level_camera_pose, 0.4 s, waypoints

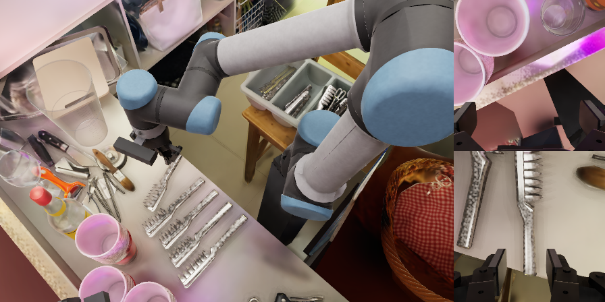R -170 824 410, 0 100 0, -91 0 41, 34. L -214 642 -22, 0 100 -1, 37 -1 -93, 85. Camera 960, 0 89 46, 100 0 0
R458706353500600500409500541034 L446660245500600499537499407085

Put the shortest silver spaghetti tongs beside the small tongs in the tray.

R457733352501600500408501538034
